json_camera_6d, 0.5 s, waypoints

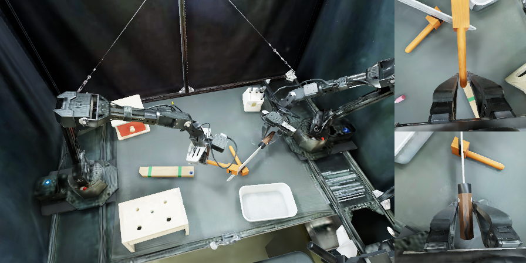R 293 41 1029, -40 83 40, -71 -55 44, 24. L 33 113 933, 33 68 65, -35 73 -58, 14. Camera 905, -1 -61 -79
{"right": {"position": [0.293, 0.041, 1.029], "rotation": [-0.584, 0.105, -0.805, -0.706, -0.555, 0.440], "gripper": 0.024}, "left": {"position": [0.033, 0.113, 0.933], "rotation": [0.875, 0.034, -0.484, -0.351, 0.732, -0.584], "gripper": 0.014}}

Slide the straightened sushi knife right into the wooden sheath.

{"right": {"position": [0.291, 0.039, 1.029], "rotation": [-0.585, 0.101, -0.804, -0.703, -0.557, 0.442], "gripper": 0.008}, "left": {"position": [0.023, 0.138, 0.915], "rotation": [0.607, 0.304, -0.734, -0.754, 0.512, -0.412], "gripper": 0.000}}
